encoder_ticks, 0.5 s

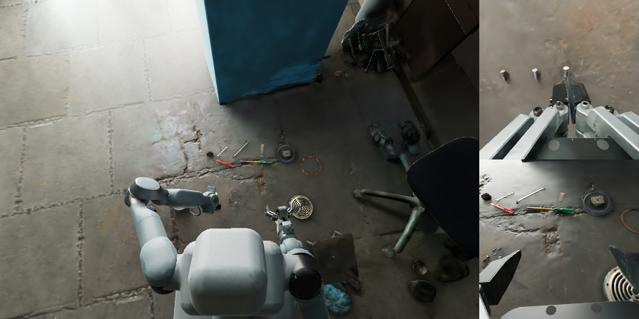R joints -115 72 28 122 11 -13 3, 296 -216 228, 80 11 -59, 14 -99 2, 101. L joints 1 -61 98 -89 -139 4 -43, 285 135 24, 0 0 -100, -3 -100 0, 3. Camera 77 -24 1554, 33 0 -94, 0 -100 0
741,2870,2363,3440,2177,1897,2087,101,2059,1360,3161,1038,471,2096,1561,3

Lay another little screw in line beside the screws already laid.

741,2870,2363,3440,2177,1897,2087,101,2080,1350,3155,1065,468,2088,1569,0
